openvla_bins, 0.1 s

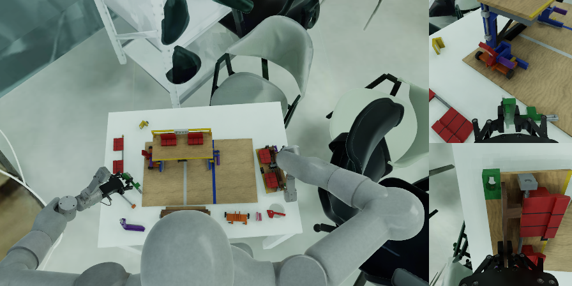R 259 93 1293, 1 15 99, -98 18 -2, 4. L -348 143 1280, 64 -35 68, 69 66 -31, 14. Camera 1278, -1 -40 -92

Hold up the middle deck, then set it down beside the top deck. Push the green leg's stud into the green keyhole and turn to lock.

118 125 121 127 131 138 0 134 126 124 127 134 119 0
